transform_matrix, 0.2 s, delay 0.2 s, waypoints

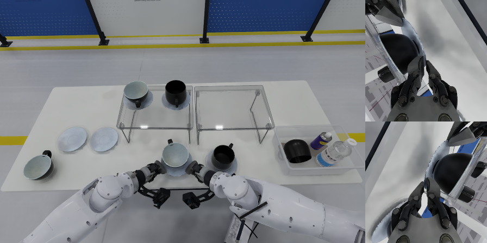R 435 12 53, 56 58 -59, 32 50 80, 6. L 438 125 55, 54 -60 -59, -31 52 -80, 5. Camera 157 31 780, 57 1 -82, -1 -100 -2
right matrix: -0.764 0.323 0.559 0.435 0.638 0.505 0.581 0.012 -0.095 0.801 -0.592 0.053; gripper: 0.006
left matrix: -0.783 -0.307 0.541 0.438 -0.615 0.515 -0.597 0.125 -0.096 -0.800 -0.592 0.055; gripper: 0.005

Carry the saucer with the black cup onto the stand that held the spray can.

right matrix: -0.765 0.310 0.565 0.440 0.637 0.499 0.588 -0.014 -0.100 0.809 -0.579 0.091; gripper: 0.000
left matrix: -0.788 -0.285 0.546 0.442 -0.608 0.507 -0.612 0.095 -0.102 -0.814 -0.572 0.092; gripper: 0.000
